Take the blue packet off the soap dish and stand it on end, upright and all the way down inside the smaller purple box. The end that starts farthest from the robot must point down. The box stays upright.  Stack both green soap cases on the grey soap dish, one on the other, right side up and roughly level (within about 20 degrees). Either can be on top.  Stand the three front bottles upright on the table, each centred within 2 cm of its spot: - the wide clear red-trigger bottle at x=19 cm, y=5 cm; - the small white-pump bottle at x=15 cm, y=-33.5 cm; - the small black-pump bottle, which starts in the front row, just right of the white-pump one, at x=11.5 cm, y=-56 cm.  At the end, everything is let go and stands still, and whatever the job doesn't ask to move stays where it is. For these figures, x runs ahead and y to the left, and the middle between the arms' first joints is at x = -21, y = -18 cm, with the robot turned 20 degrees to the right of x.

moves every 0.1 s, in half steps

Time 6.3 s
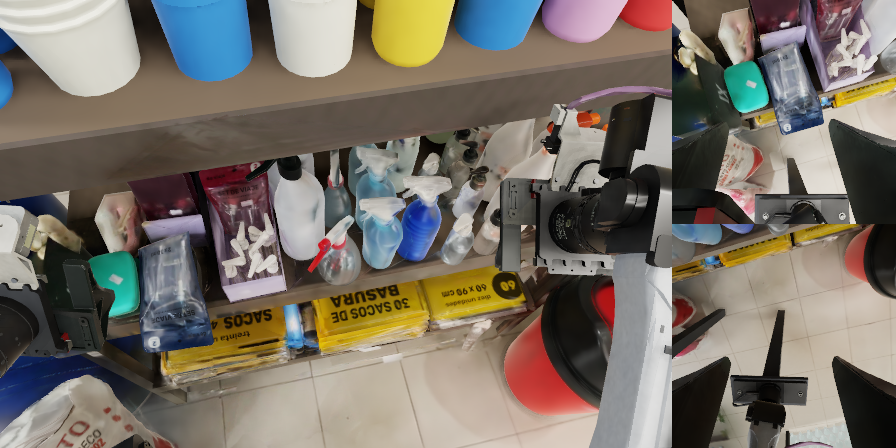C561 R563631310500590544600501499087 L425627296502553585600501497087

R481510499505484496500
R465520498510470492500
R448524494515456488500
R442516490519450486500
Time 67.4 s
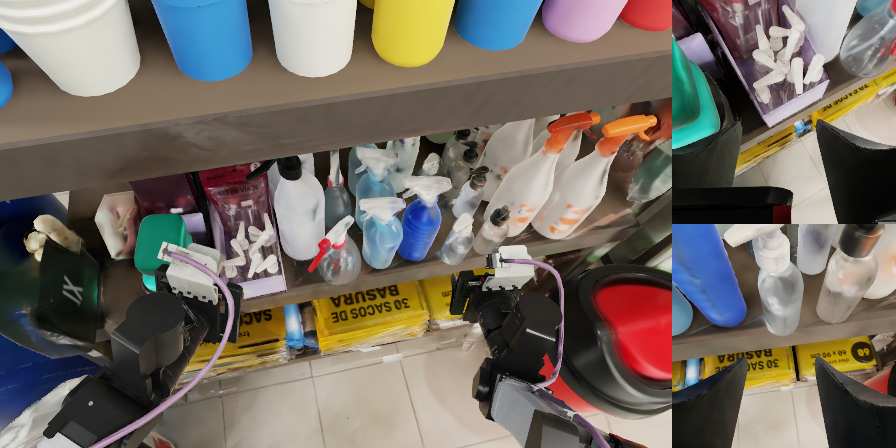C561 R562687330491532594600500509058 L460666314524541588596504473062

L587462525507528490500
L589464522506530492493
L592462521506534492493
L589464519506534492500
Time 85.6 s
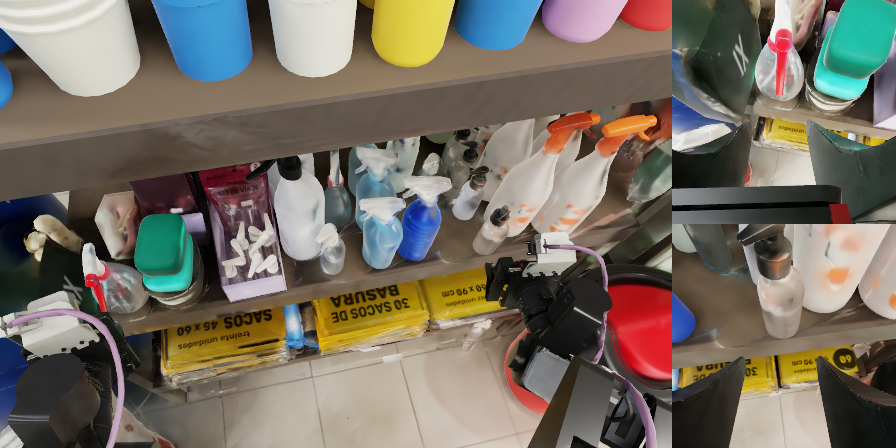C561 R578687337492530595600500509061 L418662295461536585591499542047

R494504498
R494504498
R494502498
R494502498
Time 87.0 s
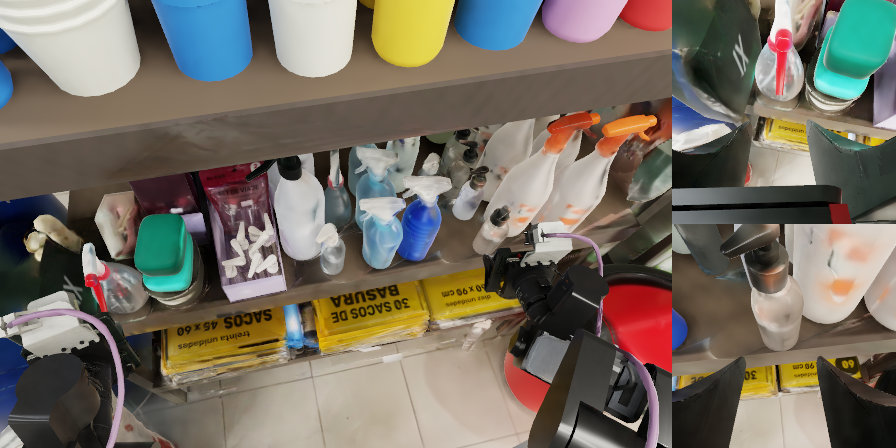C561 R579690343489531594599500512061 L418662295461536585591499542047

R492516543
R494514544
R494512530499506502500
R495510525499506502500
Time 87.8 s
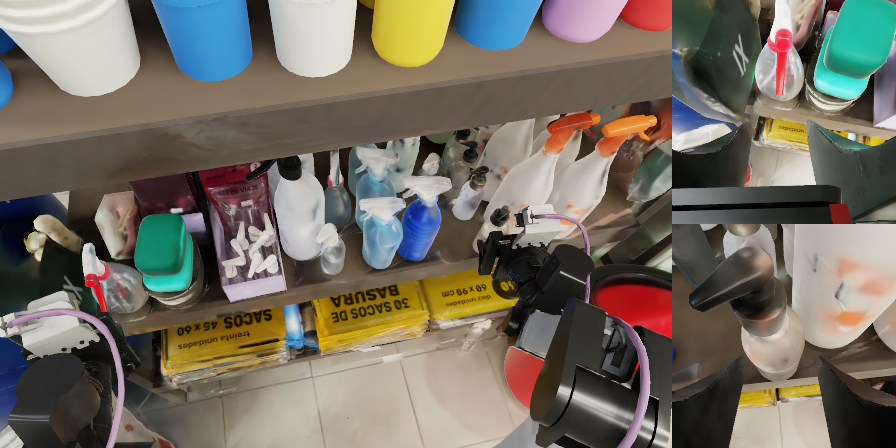C561 R578692351489532594599500512061 L418662295461536585591499542047

R493508522
R491508520
R493508514
R493506510
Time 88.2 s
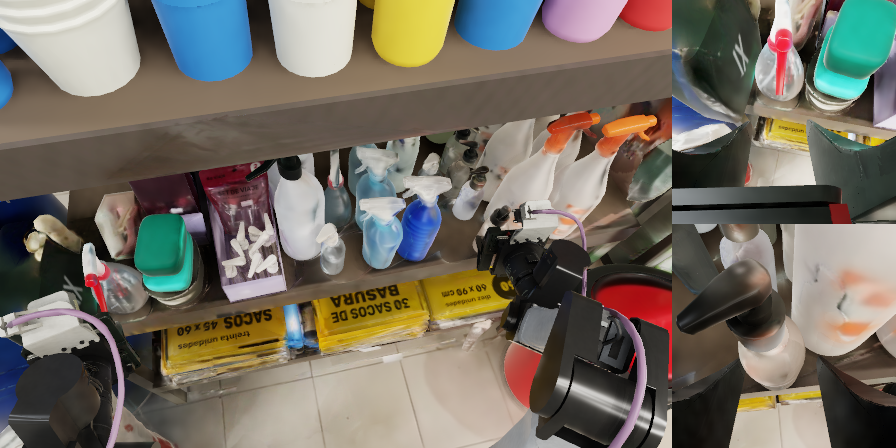C561 R578693354489532594599500511061 L418662295461536585591499542047

R494504506
R494504506
R492504504
R492504504
R493506503
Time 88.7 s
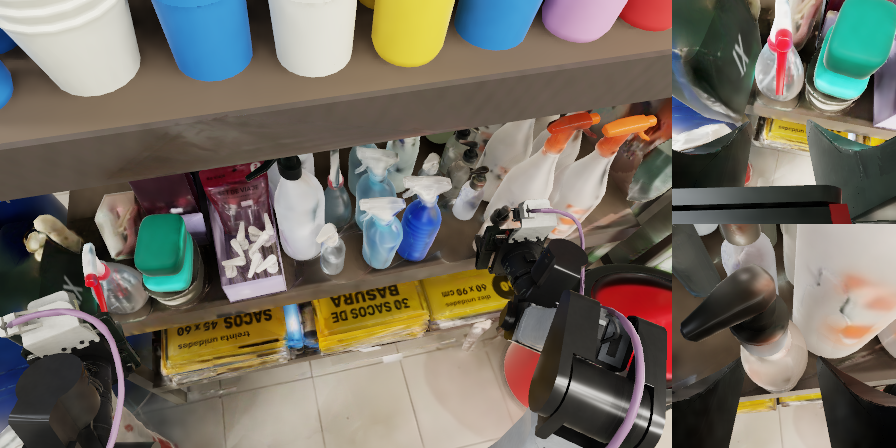C561 R577693354490531594599500511061 L418662295461536585591499542047

R496506502
R500504500
hold
hold
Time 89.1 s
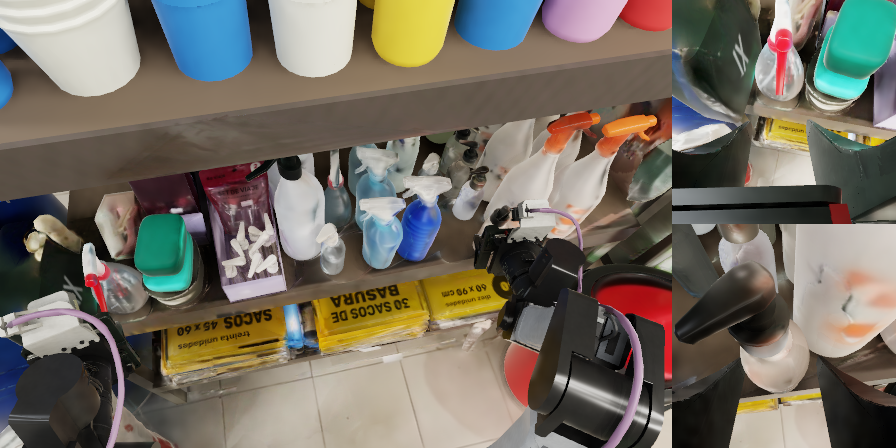C561 R577694354491532594600501510061 L418662295461536585591499542047

hold
R498500499500500500460
R498500499500500500460
R498500499500500500460
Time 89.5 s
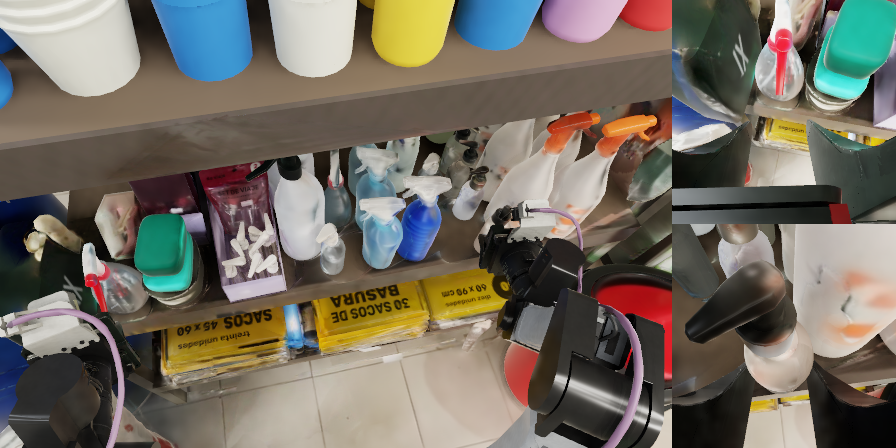C561 R577694354491532594600501509042 L418662295461536585591499542047

R498500499500500500460
R498500499500500500460
R498502499500500500460
R498478492
R497454483
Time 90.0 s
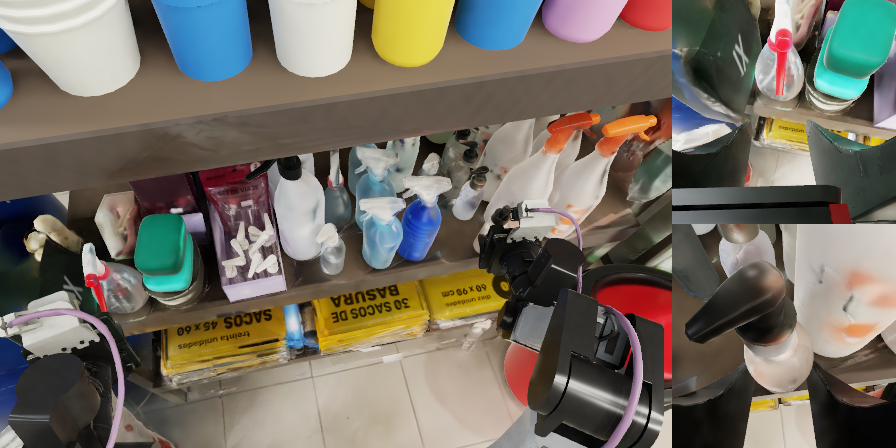C561 R577693354491533594600501509042 L418662295461536585591499542047

R474450482503494499490
R454452486507488497490
R432478483503484499490
R425498478500482500490
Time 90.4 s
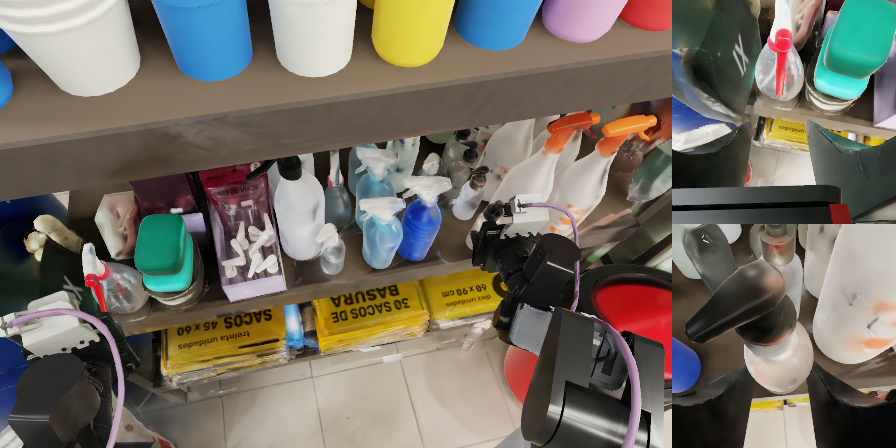C561 R570688353486532594599500515042 L418662295461536585591499542047

R443498481500488500490
R455496484501490498490
R462490489503492499490
R465492491503492499490
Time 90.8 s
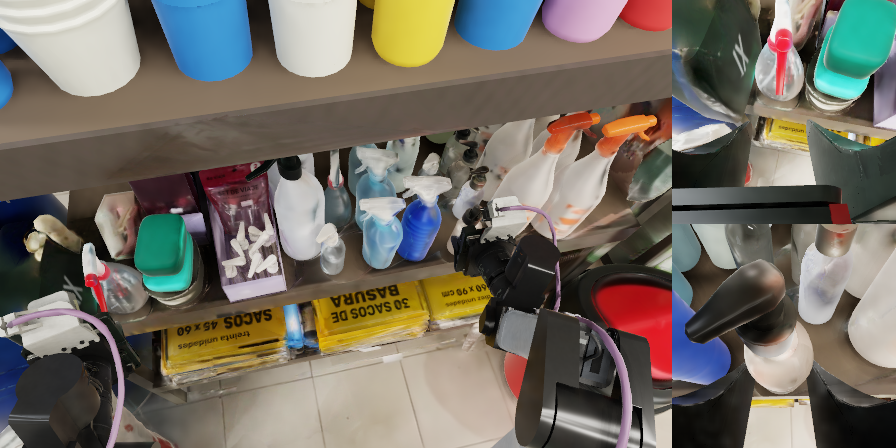C561 R562690352480533592598501521042 L418662295461536585591499542047

R478490490
R486496493
R489502495
R489508495
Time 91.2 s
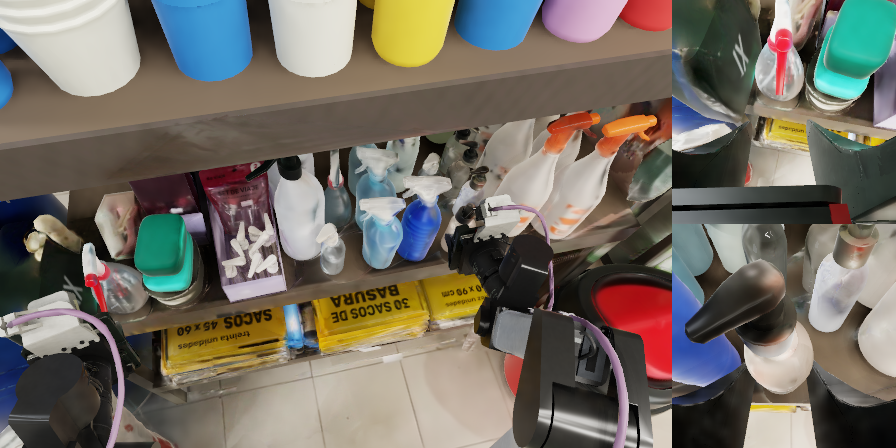C561 R559689353478530593597500524042 L418662295461536585591499542047

R490520493
R493530493
R494536491494500501490
R496530492
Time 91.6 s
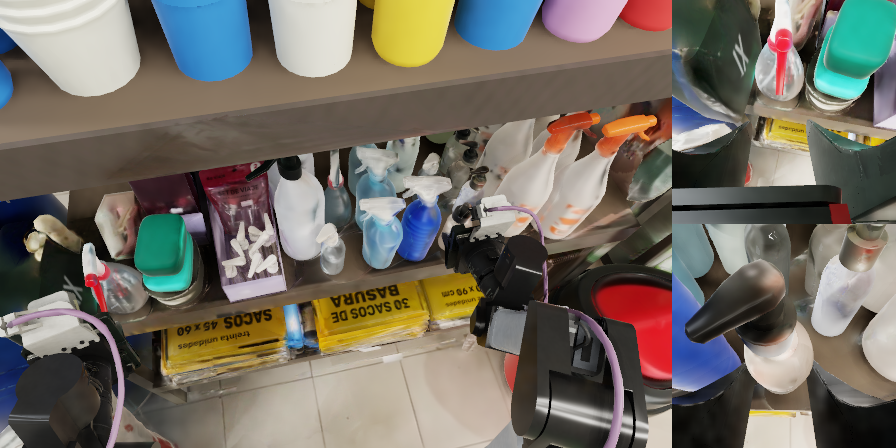C561 R558690354478529593597499524042 L418662295461536585591499542047

R498524489
R496518488
R498514489
R498514489
R496514488
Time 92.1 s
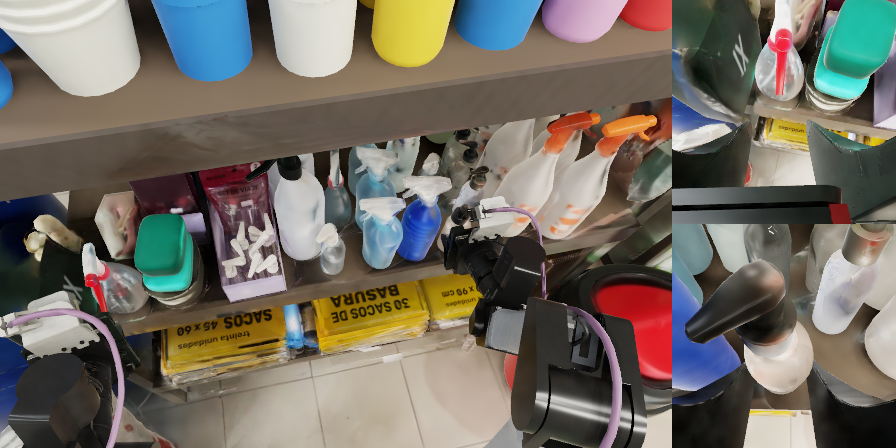C561 R558692354478530593597500524042 L418662295461536585591499542047

R498514489
R497508493
R499504497
hold
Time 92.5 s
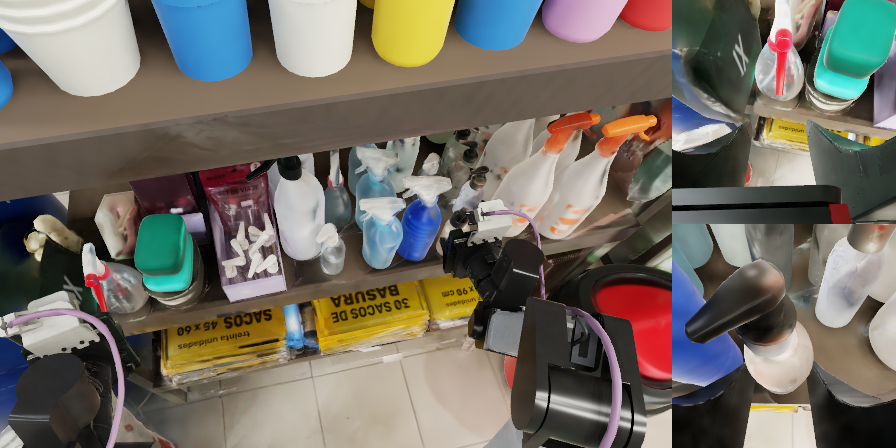C561 R558693353477531592597500524042 L418662295461536585591499542047

hold
R500500500500500500520
R500500500500500500520
R500500500500500500518
hold
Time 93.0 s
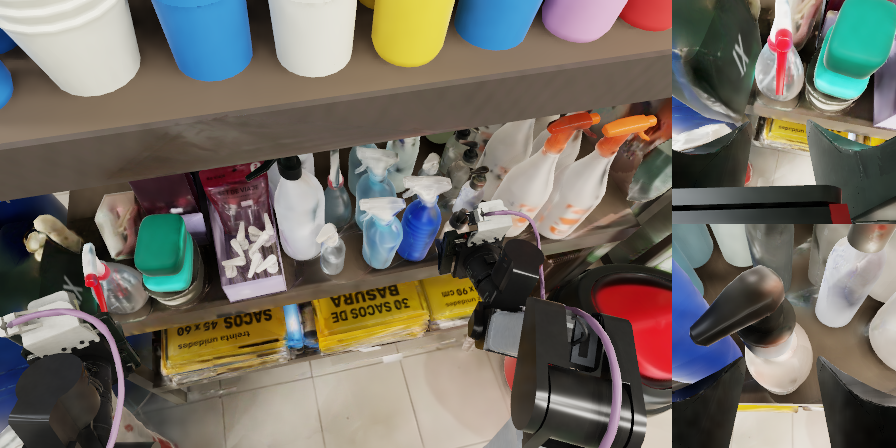C561 R558693353477531592597500524061 L418662295461536585591499542047

hold
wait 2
R506492473
R513484446
R519470436
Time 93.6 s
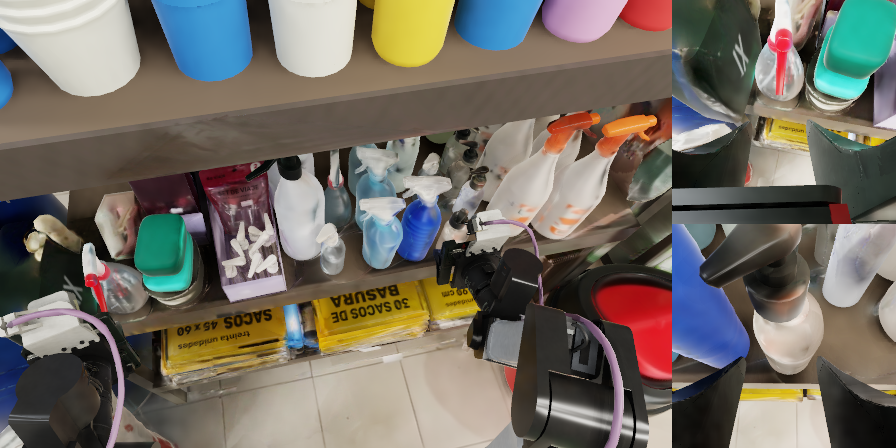C561 R557695347478534591597502523061 L418662295461536585591499542047

R523452445508500498500
R519456455508498498500
R511470469505496496500
R508474474505494496500
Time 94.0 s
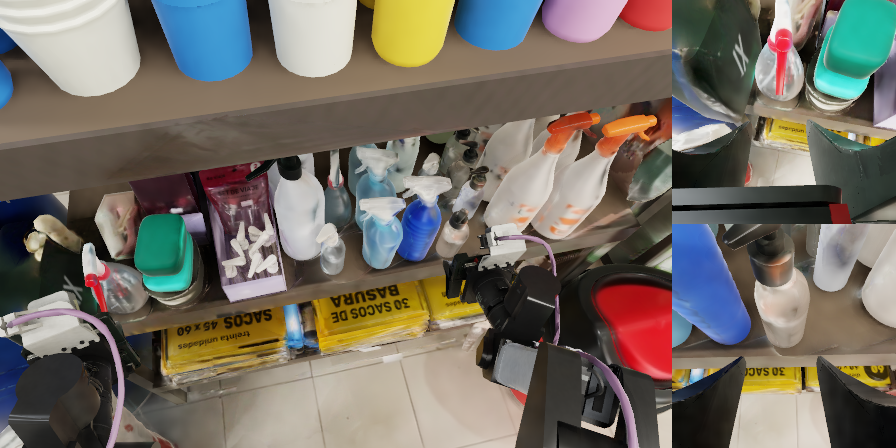C561 R560691340479533592598502521061 L418662295461536585591499542047

R508474477505494496500
R510474475507496497500
R509474480507496497500
R507478478504496498500
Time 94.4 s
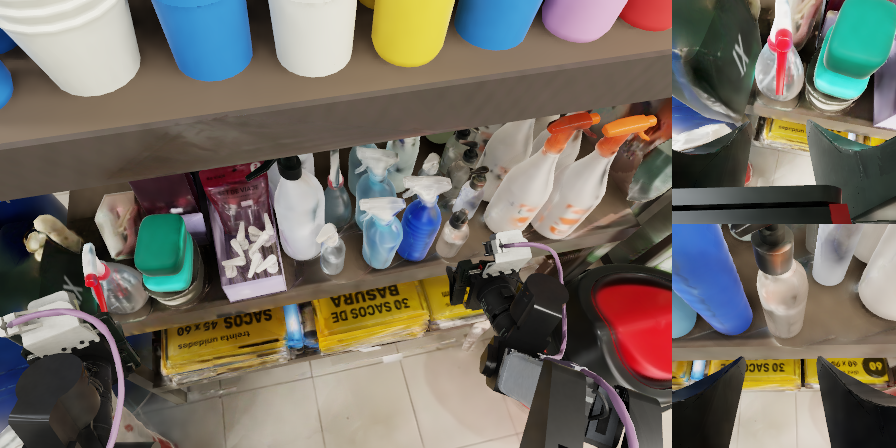C561 R561690336479533592598502522061 L418662295461536585591499542047

R508478481504496498500
R508476481507496497500
R507478483507496497500
R505482486505496496500
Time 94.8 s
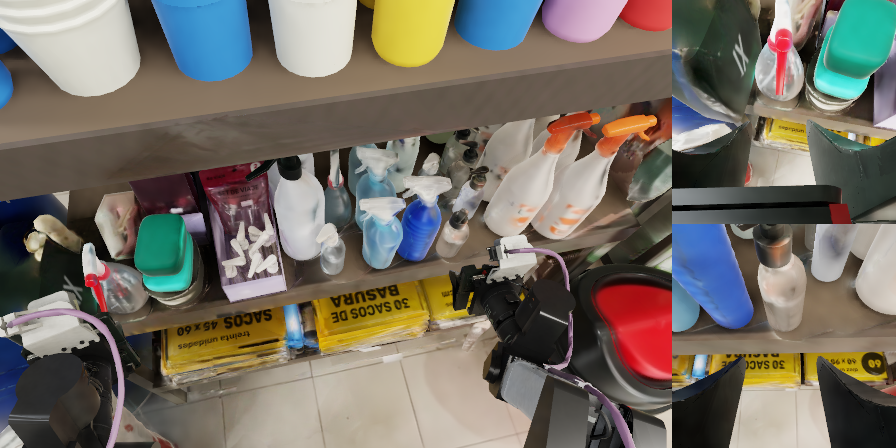C561 R561689334479533592598502522061 L418662295461536585591499542047

R504484491505496496500
R504484493504496498500
R505486496
R505484496505496496500
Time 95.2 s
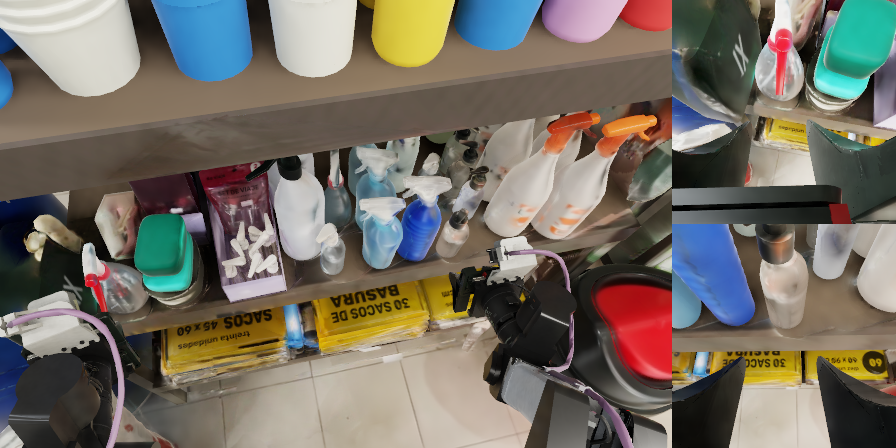C561 R561689333478533592597502522061 L418662295461536585591499542047

R506482499505496496500
R503486499
R502492501
R502494501
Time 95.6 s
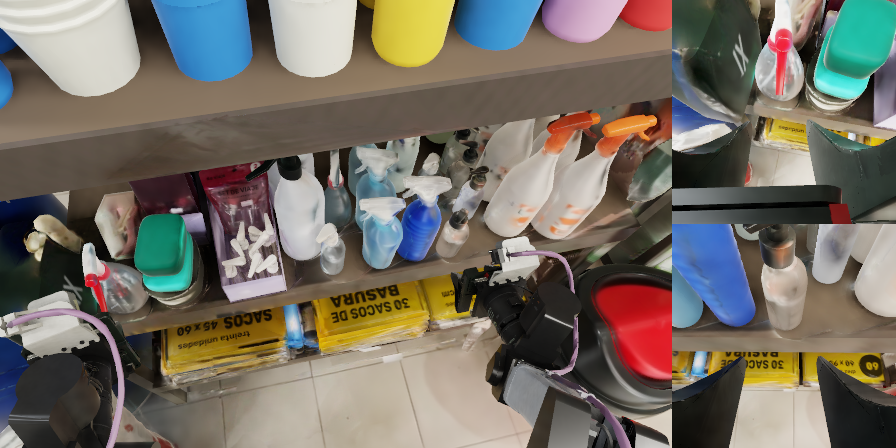C561 R562687333477532592597501524061 L418662295461536585591499542047

R502496501
R502496501
R502498504
R502498504
hold
R501498503
R503498502
R501498503
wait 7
R503498502
R503498502
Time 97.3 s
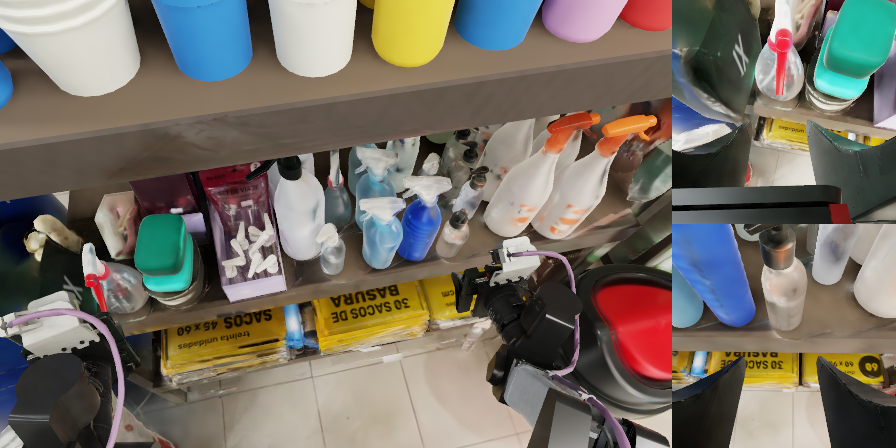C561 R562687333477531592597500524061 L418662295461536585591499542047

hold
hold
hold
hold
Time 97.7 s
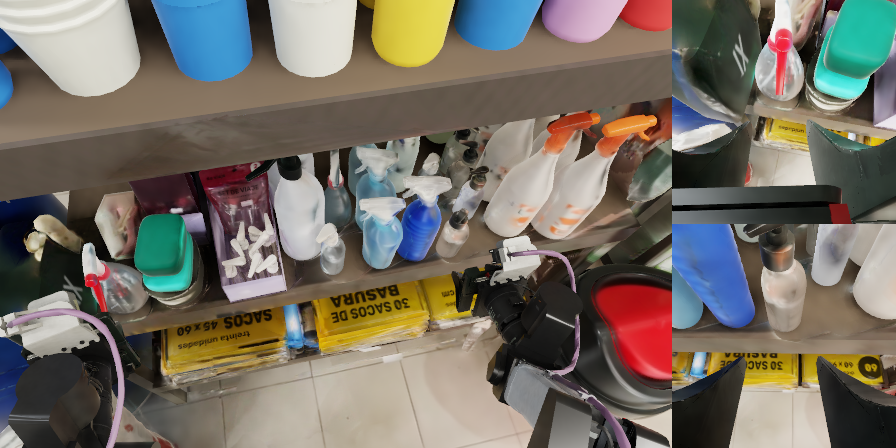C561 R562686333477531592597500524061 L418662295461536585591499542047

done
